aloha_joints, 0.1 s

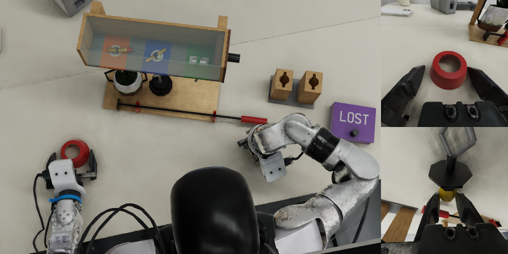R joints -49 -61 44 -15 -49 -55 66, 235 -141 14, 23 7 -97, -30 95 0, 26. L joints 14 55 -7 -5 -53 -6 4, 267 273 8, 90 -5 -43, -5 -100 0, 79. Camera -5 42 1085, 27 -4 -96, -16 -99 0
[0.252, 0.965, -0.122, -0.088, -0.920, -0.110, 0.071, 0.99, -0.854, -1.063, 0.766, -0.261, -0.852, -0.966, 1.147, 0.32]

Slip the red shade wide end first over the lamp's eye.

[0.245, 0.960, -0.125, -0.077, -0.911, -0.118, 0.061, 1.00, -0.883, -1.091, 0.762, -0.281, -0.781, -0.965, 1.185, 0.00]
